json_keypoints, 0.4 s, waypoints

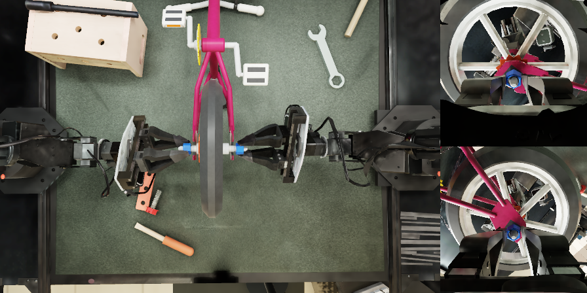R -1 -42 178, 0 100 0, -82 0 -57, 19. L -1 69 179, 0 -100 0, 78 0 -63, 19. Camera -4 5 704, 1 -1 -100, -1 -100 1
{"right": {"points": [-1.3, -161.8, 177.9, 15.1, -41.9, 189.0, -16.7, -41.7, 166.7]}, "left": {"points": [-1.4, 189.3, 179.8, 13.7, 69.3, 167.1, -16.6, 69.2, 191.4]}}

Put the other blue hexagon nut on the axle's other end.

{"right": {"points": [-1.5, -161.8, 179.1, 14.6, -41.8, 179.6, -17.6, -41.8, 177.4]}, "left": {"points": [-1.5, 189.9, 180.4, 15.1, 70.0, 177.8, -16.9, 69.8, 182.1]}}
